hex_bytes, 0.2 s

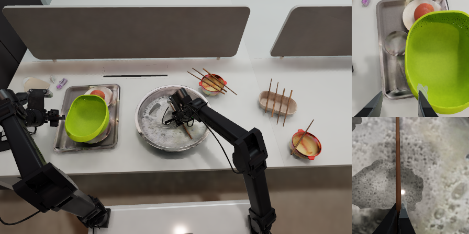R 29 836 523, -21 90 39, 89 1 46, 5. L -459 688 431, 2 82 57, 100 0 -3, 43. Camera 915, 1 84 54, 100 -2 0

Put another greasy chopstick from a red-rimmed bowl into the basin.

7EA7E5832800800800FF7800800800800800800805
